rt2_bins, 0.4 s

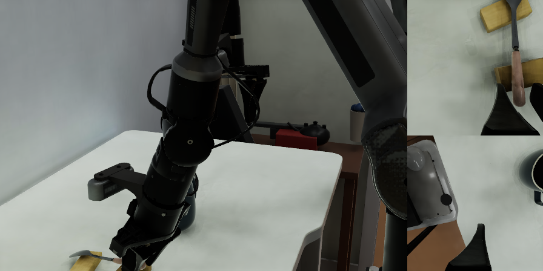R 285 -91 203, -11 11 -99, 95 -27 -14, 70. L 348 137 43, 37 -8 -92, -23 -97 -1, 32. Camera 45 715 439, 32 -90 -31, -94 -33 0

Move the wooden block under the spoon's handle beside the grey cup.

0 128 128 128 128 128 128 76 114 136 176 119 114 128 77
